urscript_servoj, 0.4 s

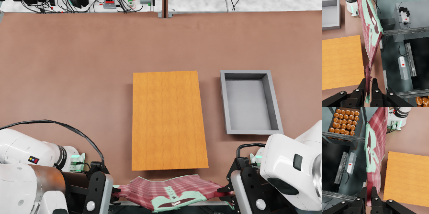R joints 50 -47 30 -114 31 93 -22, -120 -115 582, -8 36 -93, 98 21 0, 11. L joints -23 -70 -34 -118 -52 76 33, -125 136 553, -5 -37 -93, -99 13 0, 13. Camera -89 22 1038, 35 1 -94, 0 -100 -1
servoj([0.8743, -0.8277, 0.5242, -1.9941, 0.5413, 1.6158, -0.3881]) # right
rq_move(224) # right
servoj([-0.3927, -1.2190, -0.5984, -2.0576, -0.9110, 1.3178, 0.5795]) # left
rq_move(219) # left

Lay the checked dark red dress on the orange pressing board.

servoj([0.8815, -0.8524, 0.5186, -2.0220, 0.5416, 1.6253, -0.3884]) # right
rq_move(255) # right
servoj([-0.3873, -1.2190, -0.5991, -2.0526, -0.9116, 1.3155, 0.5817]) # left
rq_move(255) # left
